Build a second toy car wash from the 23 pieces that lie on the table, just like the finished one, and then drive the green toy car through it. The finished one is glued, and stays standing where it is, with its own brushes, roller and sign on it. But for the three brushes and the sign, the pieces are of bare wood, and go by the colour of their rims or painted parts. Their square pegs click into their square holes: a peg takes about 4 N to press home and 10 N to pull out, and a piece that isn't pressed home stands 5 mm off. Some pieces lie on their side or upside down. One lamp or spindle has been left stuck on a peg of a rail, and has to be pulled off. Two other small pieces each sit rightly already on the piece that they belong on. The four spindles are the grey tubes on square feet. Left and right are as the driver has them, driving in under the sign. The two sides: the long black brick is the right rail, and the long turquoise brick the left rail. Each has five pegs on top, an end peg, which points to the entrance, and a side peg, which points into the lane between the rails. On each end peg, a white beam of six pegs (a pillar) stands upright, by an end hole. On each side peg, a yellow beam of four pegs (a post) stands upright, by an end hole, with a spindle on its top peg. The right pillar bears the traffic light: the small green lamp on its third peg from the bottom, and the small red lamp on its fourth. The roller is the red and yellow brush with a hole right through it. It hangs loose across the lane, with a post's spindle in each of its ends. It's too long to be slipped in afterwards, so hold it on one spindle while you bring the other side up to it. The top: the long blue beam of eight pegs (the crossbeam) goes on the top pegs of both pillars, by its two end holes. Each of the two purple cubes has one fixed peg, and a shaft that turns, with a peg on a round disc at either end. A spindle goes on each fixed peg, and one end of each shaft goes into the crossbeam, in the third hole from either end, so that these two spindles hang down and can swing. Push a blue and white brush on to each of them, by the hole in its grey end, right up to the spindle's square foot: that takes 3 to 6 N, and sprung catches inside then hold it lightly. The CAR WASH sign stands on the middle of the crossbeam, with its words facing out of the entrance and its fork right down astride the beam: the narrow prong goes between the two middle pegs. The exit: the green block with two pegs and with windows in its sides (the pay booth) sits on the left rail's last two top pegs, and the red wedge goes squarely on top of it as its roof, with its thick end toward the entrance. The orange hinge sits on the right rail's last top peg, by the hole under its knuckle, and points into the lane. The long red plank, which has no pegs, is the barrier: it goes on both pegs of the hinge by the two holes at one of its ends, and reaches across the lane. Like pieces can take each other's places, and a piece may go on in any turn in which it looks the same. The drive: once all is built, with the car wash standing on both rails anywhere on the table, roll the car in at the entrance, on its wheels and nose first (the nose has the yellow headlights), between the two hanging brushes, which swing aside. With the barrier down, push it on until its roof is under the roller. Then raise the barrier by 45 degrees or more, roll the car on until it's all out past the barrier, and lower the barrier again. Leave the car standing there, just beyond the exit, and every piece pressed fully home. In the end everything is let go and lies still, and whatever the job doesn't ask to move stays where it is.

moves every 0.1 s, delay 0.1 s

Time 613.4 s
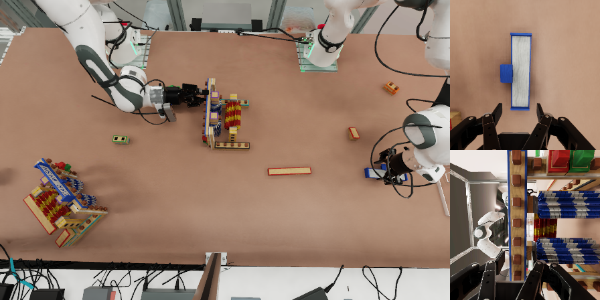C571 R483692375600500500500600500054e378584410 L663726304498600500493500400069e636592399

L509504500
L509502500
L508501500
L508501500
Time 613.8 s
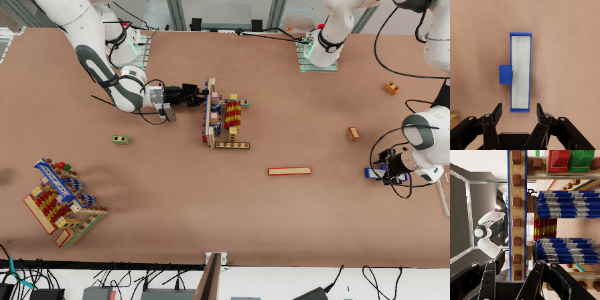C571 R483692375600500500500600500054e378584410 L664726304499600500492500400069e636593398

L506501500
L503501500
hold
hold
